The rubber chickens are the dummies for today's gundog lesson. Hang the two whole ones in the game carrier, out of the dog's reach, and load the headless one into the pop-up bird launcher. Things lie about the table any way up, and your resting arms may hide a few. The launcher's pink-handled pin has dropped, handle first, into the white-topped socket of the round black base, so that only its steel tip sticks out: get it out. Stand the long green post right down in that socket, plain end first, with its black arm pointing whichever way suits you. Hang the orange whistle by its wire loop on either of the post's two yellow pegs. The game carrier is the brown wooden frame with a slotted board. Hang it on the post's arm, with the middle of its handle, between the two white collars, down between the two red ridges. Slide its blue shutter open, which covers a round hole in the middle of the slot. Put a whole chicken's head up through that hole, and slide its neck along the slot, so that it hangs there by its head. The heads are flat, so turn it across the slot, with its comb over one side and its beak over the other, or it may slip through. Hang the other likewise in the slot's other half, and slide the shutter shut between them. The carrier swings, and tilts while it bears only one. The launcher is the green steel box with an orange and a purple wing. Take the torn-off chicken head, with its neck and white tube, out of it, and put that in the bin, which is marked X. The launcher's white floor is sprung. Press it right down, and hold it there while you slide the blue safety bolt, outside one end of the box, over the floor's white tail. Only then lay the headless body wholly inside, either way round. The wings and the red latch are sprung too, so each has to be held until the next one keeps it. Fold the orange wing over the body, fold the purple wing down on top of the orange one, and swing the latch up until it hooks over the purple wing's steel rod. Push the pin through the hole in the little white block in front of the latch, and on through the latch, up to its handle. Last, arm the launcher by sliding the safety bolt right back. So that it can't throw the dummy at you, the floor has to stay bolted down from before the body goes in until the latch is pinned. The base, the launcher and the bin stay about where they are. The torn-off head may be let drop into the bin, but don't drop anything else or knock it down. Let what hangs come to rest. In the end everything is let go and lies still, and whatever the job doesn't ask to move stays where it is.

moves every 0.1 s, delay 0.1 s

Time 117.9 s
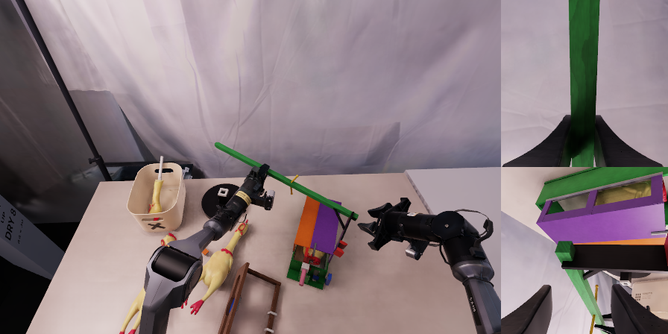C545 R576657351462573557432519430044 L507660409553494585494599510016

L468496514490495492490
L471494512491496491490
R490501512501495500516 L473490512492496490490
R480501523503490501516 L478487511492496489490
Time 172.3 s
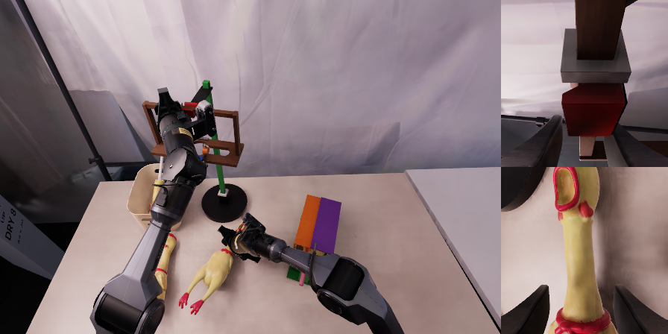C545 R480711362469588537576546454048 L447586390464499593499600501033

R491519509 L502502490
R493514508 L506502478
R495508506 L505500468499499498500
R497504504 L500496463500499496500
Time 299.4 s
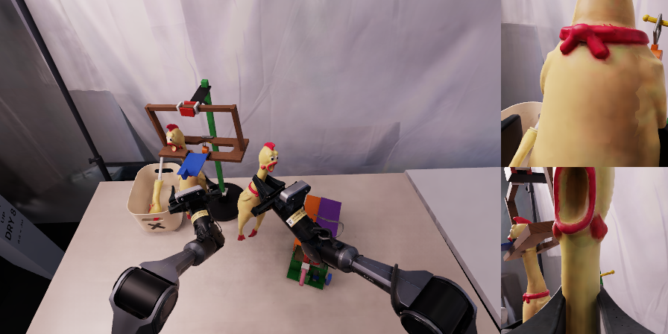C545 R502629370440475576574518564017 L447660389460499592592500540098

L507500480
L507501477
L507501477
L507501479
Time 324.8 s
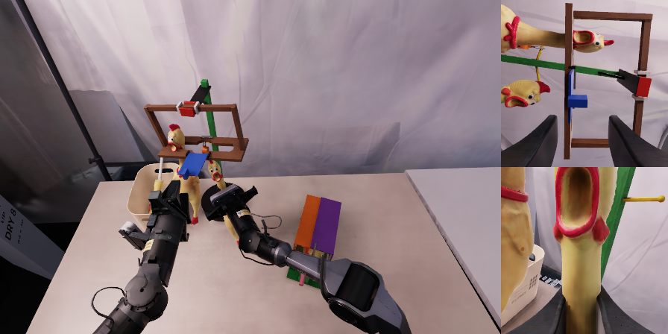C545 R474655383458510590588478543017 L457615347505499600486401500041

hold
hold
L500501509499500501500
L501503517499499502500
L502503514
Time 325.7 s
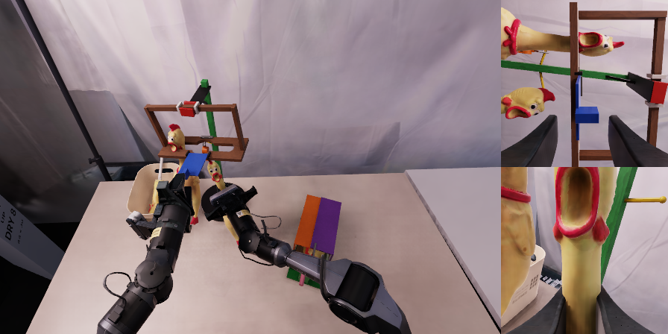C545 R474655383458510590587478543017 L457617355503502600490401503041

L501500510
L500500507
L500500506
L500499507
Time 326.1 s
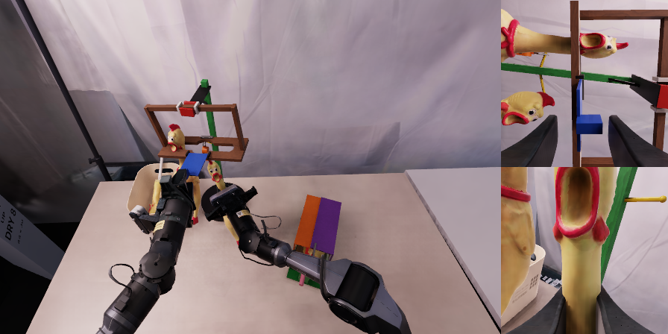C545 R474655383458510590587478543017 L458617358503503600490401503041

L500499507
L500499504
hold
hold
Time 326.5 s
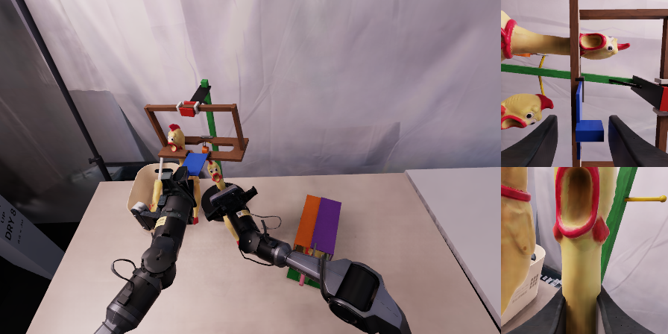C545 R474655383458510590587478543017 L458617360503503600490401503041

hold
L499499500500500499460
L499499500500500499460
L500500500500500500475
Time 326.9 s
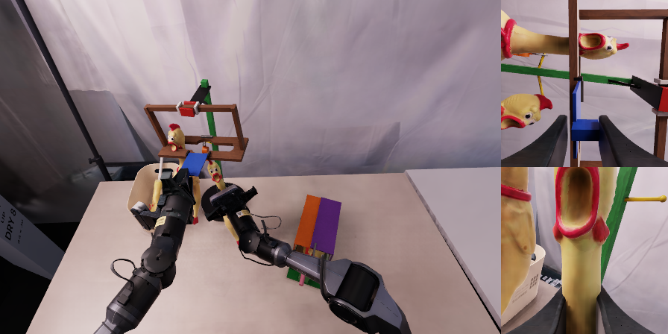C545 R474655383458510590587478543017 L458617360503503600490401503020

L500501499500500500480
L500501499500500500480
L500501500500500500480
L499501499
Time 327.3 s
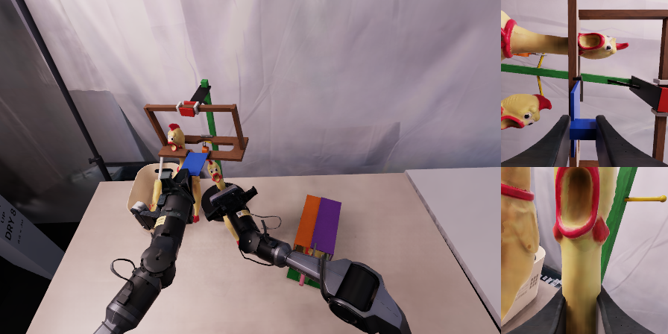C545 R474655383458510590587478543017 L458617360503502600489401503020

L499501498
L499501498
L499501498
L499501498
L500501498
L499501498
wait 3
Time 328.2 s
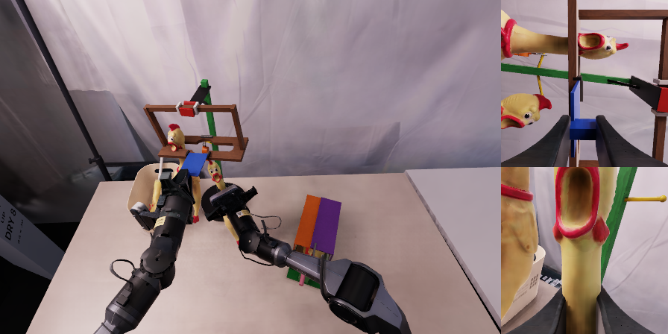C545 R474655383458510590587478543017 L458617360503502600489401503020

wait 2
R496495505501500501490
R493490510503499503490
R491485513505498504490
R491483514505497504490
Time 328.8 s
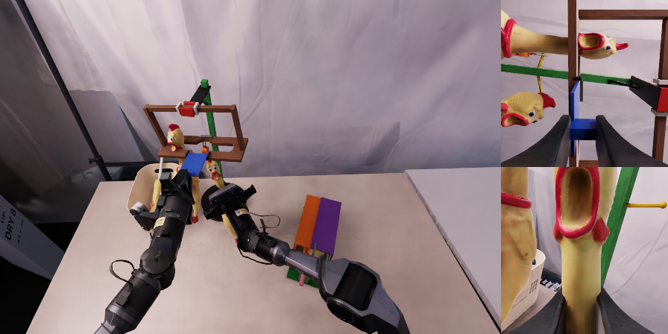C545 R472653385458507590588479543017 L457617359503502600490401503020

R490482512505496504490
R489481510504496504490
R489482507504496504490
R490484506504496504490
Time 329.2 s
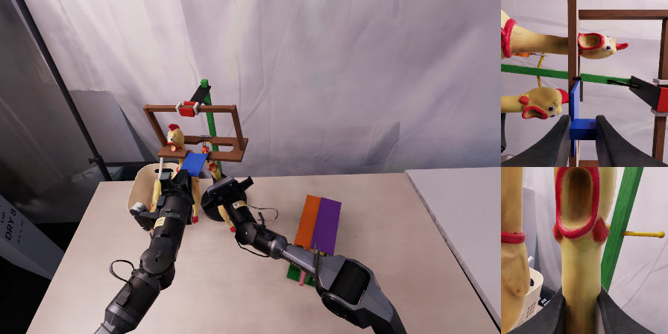C545 R470646389455499589588480544017 L457617359503502600490401503020

R491486505503497503490
R492487505502497503490
R493488504502497503490
R493488504502497503490
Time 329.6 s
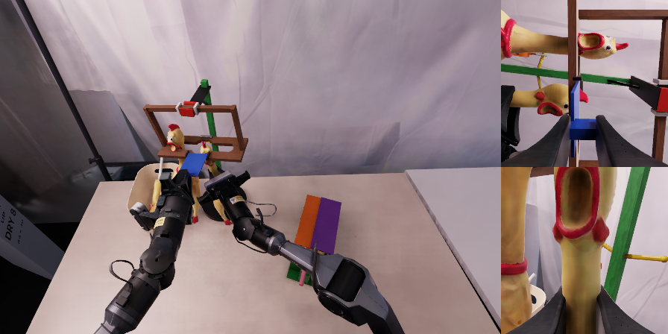C545 R468642390453494588587482545017 L457617359503502600490401503020

R494488504503497503490
R494487504503497503490
R495491503501497502490
R496496502
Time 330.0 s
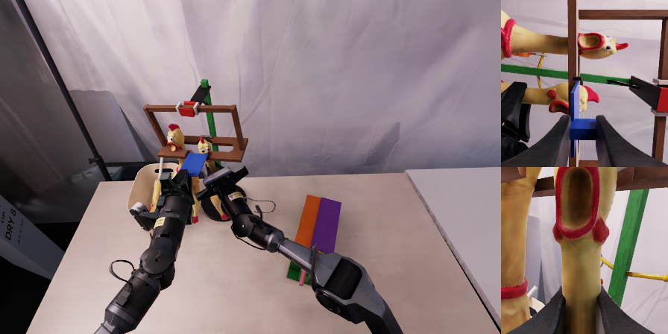C545 R466638391452489587587483546017 L457617359503502600490401503020

R497499501
R498501501
R498501501
R498501501
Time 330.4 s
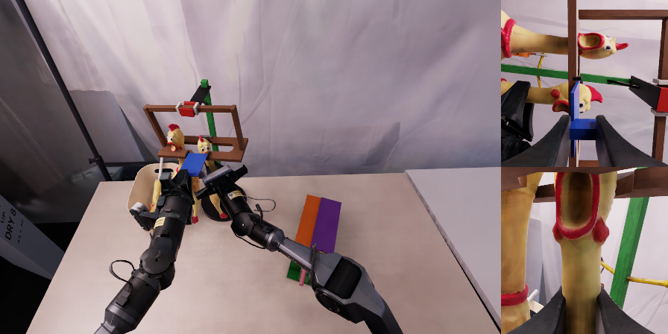C545 R466637391451489587587483547017 L457617359503502600490401503020

hold
hold
hold
hold
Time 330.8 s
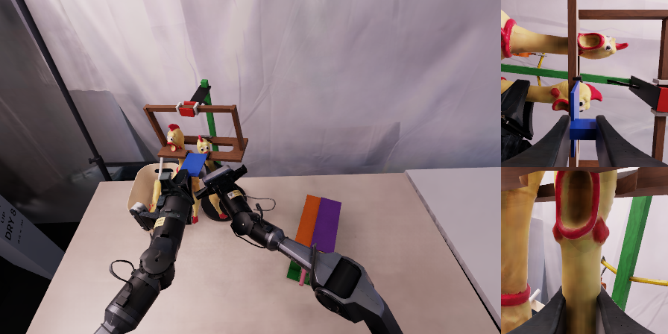C545 R465638391450490586586483548017 L457617359503502600490401503020

hold
R500496501503500500490
R499492501506501500490
R499489502508501500490
R499486502509501501490
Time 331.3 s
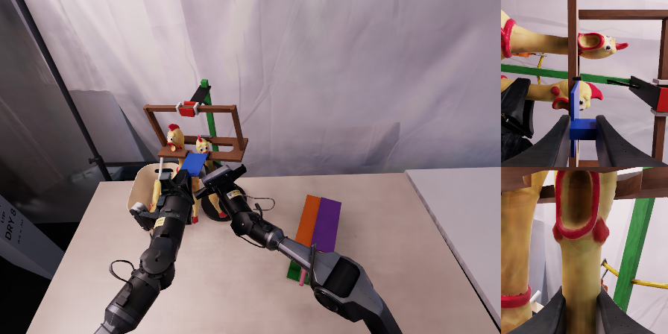C545 R464637391450487585586481548017 L457617359503502600490401503020

R500484502509501501490
R501483502509501501490
R502483502509501501490
R502483501508501501490
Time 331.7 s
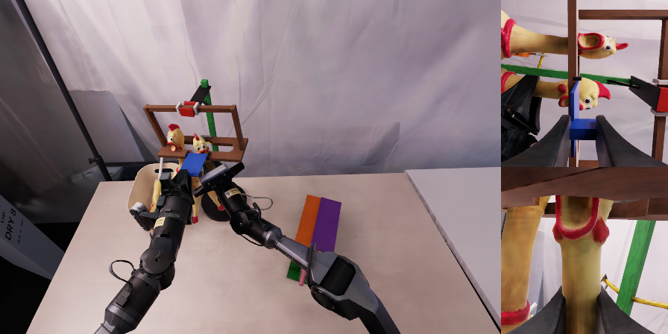C545 R463634392449481584585478547017 L457617359503502600490401503020

R503484500507501501490
R503484499507500501490
R505484498505500501490
R507484498504500502490
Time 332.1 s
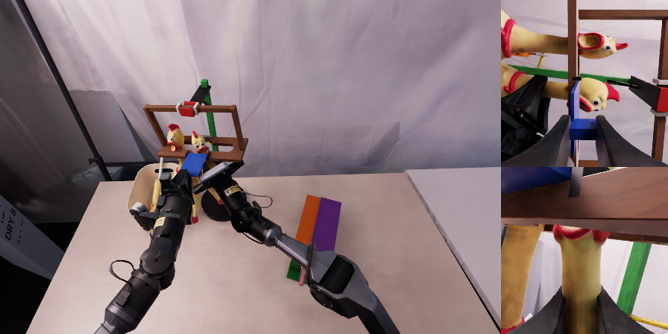C545 R463630392448476582585474547017 L457617359503502600490401503020

R509485497501501502490
R511484495500501503490
R509486495
R507490497
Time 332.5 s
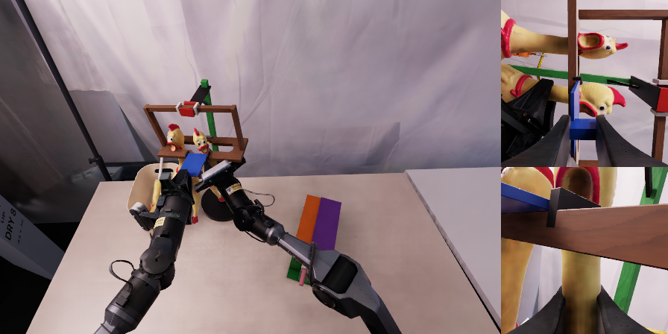C545 R465628392448475582585475547017 L457617359503502600490401503020

R505493498
R504495499
R504495498
R504495498
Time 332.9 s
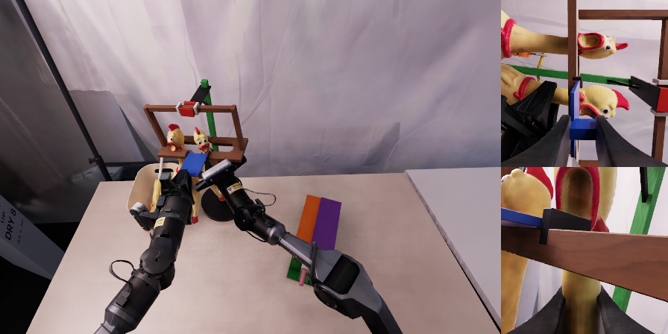C545 R465627392448475582585475546017 L457617359503502600490401503020

R504495498
R503495499
R502496499
R501498500
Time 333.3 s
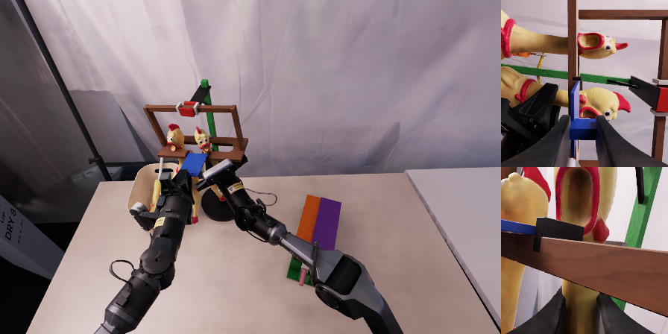C545 R466626391449475582585476546017 L457617359503502600490401503020

hold
hold
hold
R501500498498502501490
R502499496497504502490
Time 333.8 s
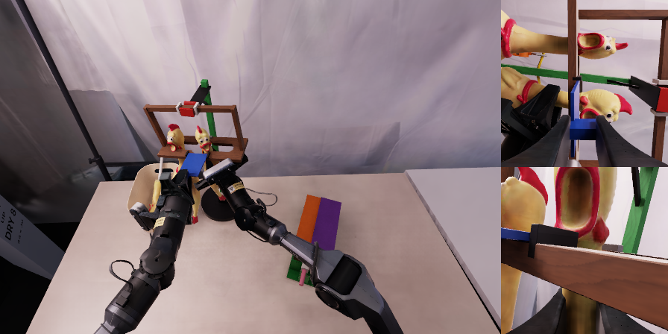C545 R467626392450474582586477546017 L457617359503502600490401503020

R502498494496505502490
R501498492496505503490
R503498493496506503490
R504498493495506503490
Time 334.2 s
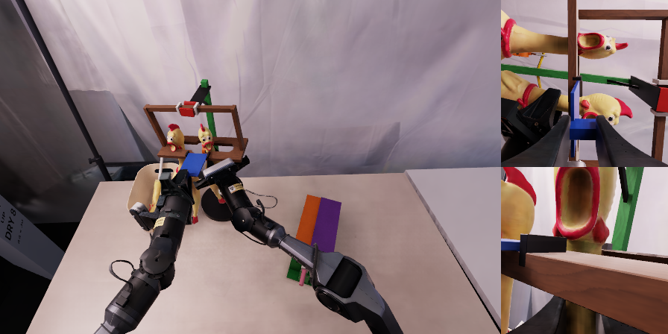C545 R468625390456477587590483541017 L457617359503502600490401503020

R505499495496506502490
R507499495496506502490
R508497496498506502490
R509497496499506502490
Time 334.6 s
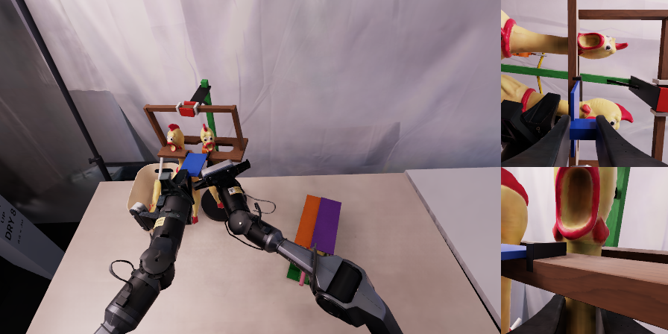C545 R470625389463480591593487535017 L457617359503502600490401503020

R509497498499505501490
R510498498499505501490
R510498498500505501490
R508499498500505501490
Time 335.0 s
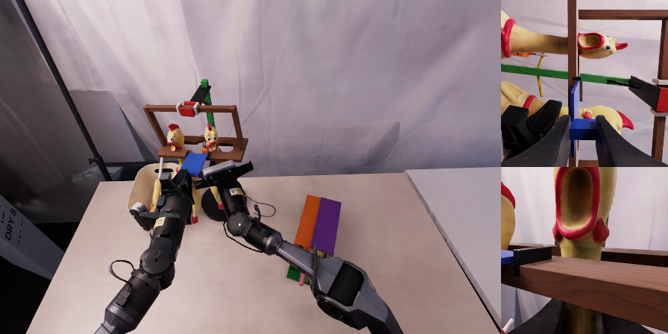C545 R473624388468480593595489530017 L457617359503502600490401503020

R504499498500503500490
hold
hold
R498499499
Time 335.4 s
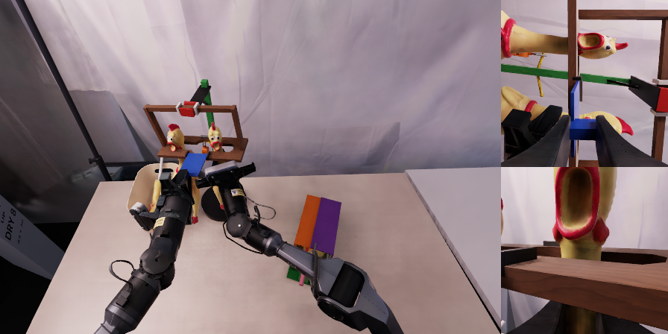C545 R474624388472480594596490527017 L457617359503502600490401503020

R498500499
R498499499
R498499499
R498500499
R498500499
R498500499
hold
R498500499
hold
R503500498500502501490
R507500497499506501490
R511501496499509501490
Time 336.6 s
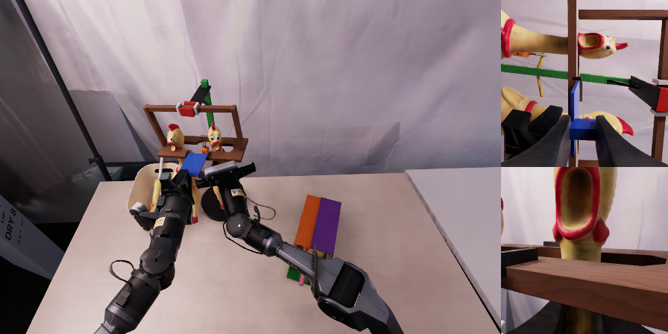C545 R475624388472480594596489526017 L457617359503502600490401503020

R514501497499511502490
R516501497499510503490
R517500497498510503490
R515504498497509503490
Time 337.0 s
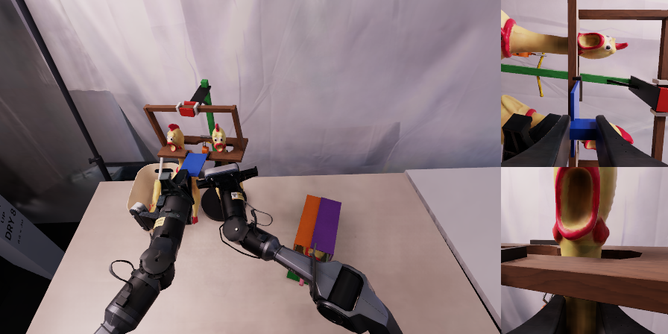C545 R479624386483481597598491516017 L457617359503502600490401503020

R512506498496508502490
R508508498494505502490
R504509498493504502490
R500508499494503502490 L499500500
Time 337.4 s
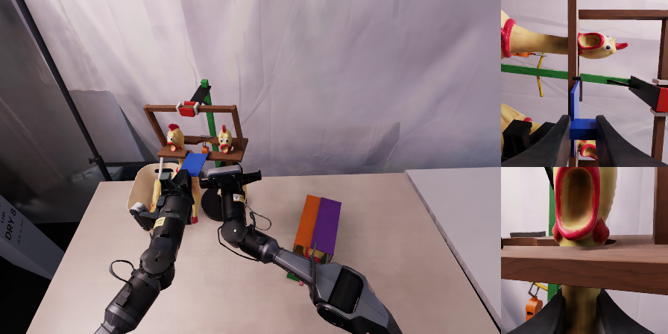C545 R481626386489486598599494510017 L457617359503502600490401503020

R499507500496503502490 L498500501501500502490
R497509502497502502490 L497500501501500503490
R495514503497502501490 L497500501501500504490
R494516503497502500490 L497500501501500503490
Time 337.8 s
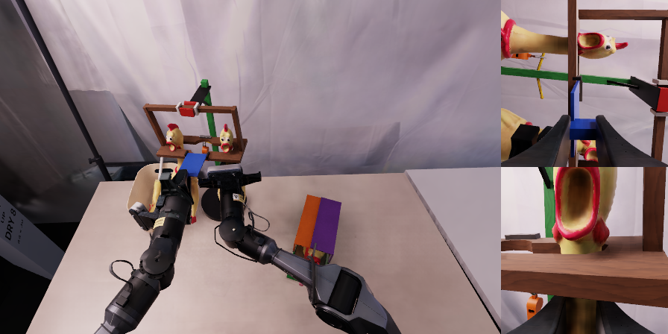C545 R481626385492489599600497508017 L457617360503502600493400502020

R494516503497502500490 L497500501501500503490
R493515503497502500490 L497500501501501503490
R493514503497502500490 L497500500501501503490
R495513503497502499490 L497500500501501503490
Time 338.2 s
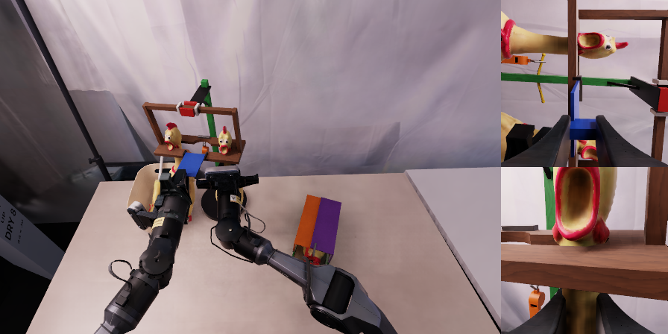C545 R480628385494491599600499506017 L455617360502501600497400501020

R496511502 L498500501501500503490
R498509502
R498508502
R498508502
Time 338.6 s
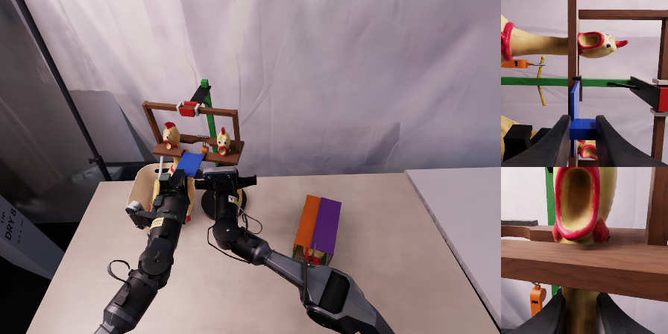C545 R479629385495492600600498505017 L455617360502500600499400500020

R498508502
R498508502
R499506501
R499505501
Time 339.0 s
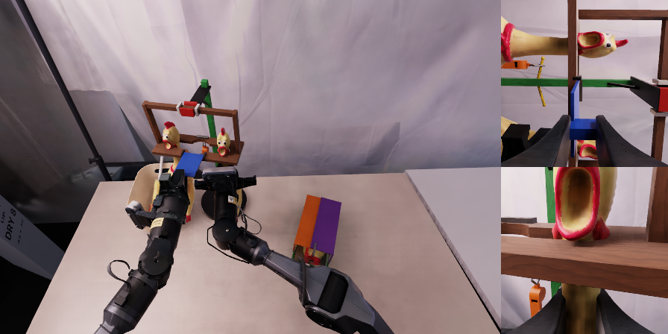C545 R479630386495492600600498505017 L455617360502500600500400500020

R499504501
R499503501
R499503500
R500502500
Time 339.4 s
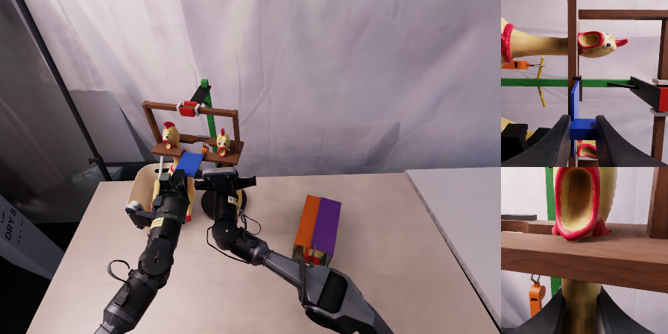C545 R479630386495492600600498505017 L455617360502500600500400500020

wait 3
R500501500500500500540
R500501500500500500540
R500501500500500500533
R500500500500500500513
hold
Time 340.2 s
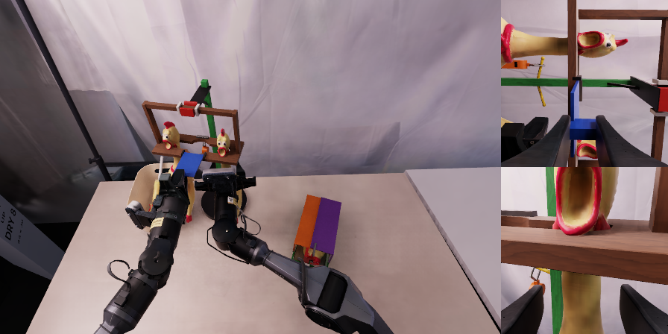C545 R479631386495493600600497505058 L455617360502500600500400500020

hold
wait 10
R500500492
R500502483
R503503475
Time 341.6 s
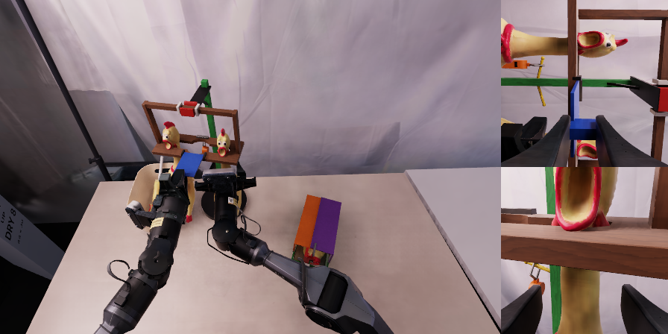C545 R479632385496494600600497504059 L455617360502500600500400500020

R505501469
R509500465501498501500
R513500463502496502500
R513498474502489504500
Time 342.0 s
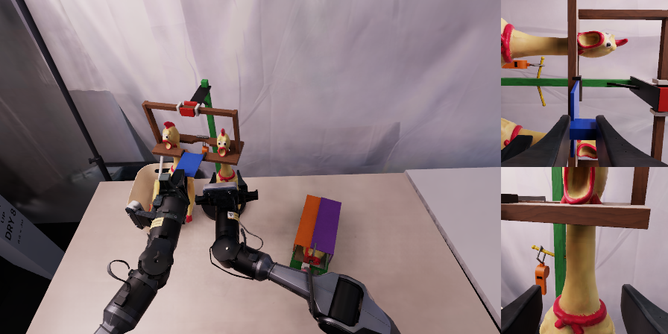C545 R481634373493495600600497507059 L455617360502500600500400500020

R511497486502483506500
R512501493499479505500
R515507496496476503500
R522517495492478501460
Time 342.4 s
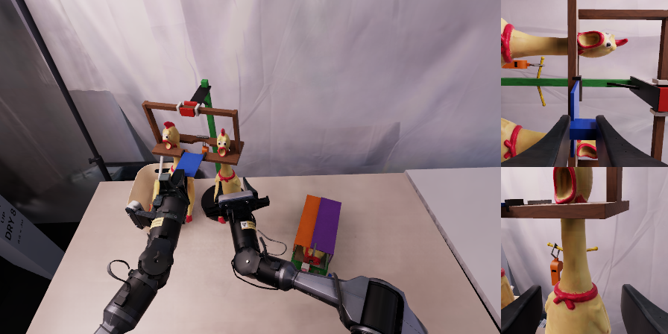C545 R486635369473495596596503527059 L455617360502500600500400500020

R528522493490479500460
R521518494492486499460
R522519493490489499475 L501500504
R525522490488490498492 L502500508
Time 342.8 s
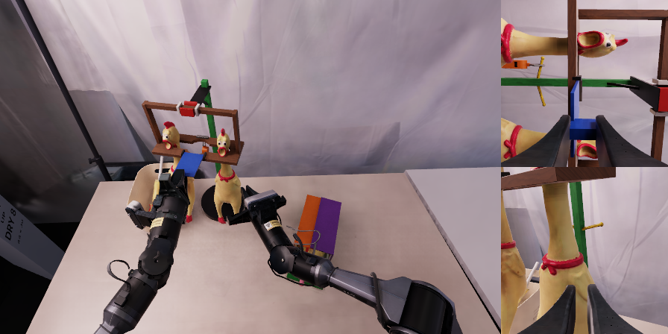C545 R494641367456505590590506543000 L455617360502500600500400500020

R525521490487491498500 L502500509
R526523487485492499500 L503500511
R527524482483493499500 L503500512
R522519485486495499500 L503500510
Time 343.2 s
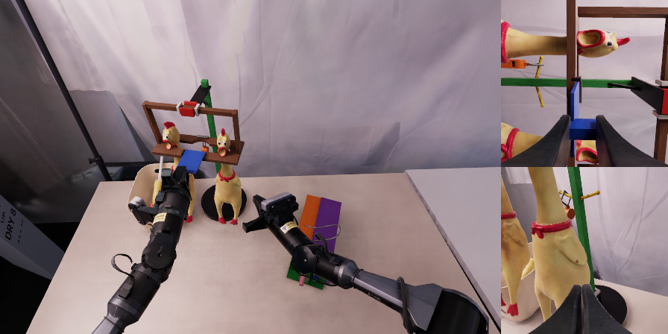C545 R503648363448520583585513550000 L456617364502500600499400500020

R521519480484496500500 L503500511
R522519474482495500500 L503500513
R518515479485496500500 L503500510
R517516476484497501500 L503500510
